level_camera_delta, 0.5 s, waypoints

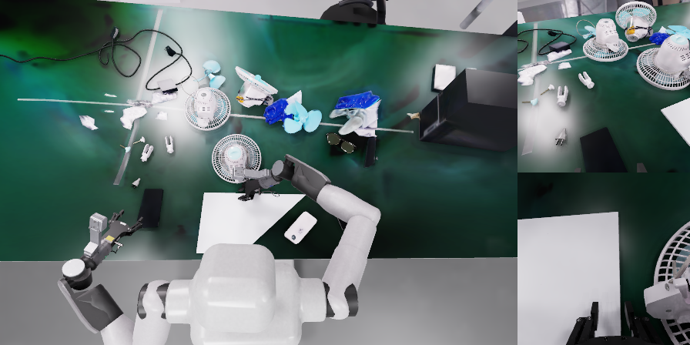R -55 1271 314, -63 76 -16, 1 21 98, 32. L -452 1137 192, 30 58 76, 93 1 -37, 70. Camera 1299, 1 95 31, 100 -1 0

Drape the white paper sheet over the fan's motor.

R500512501500500499499
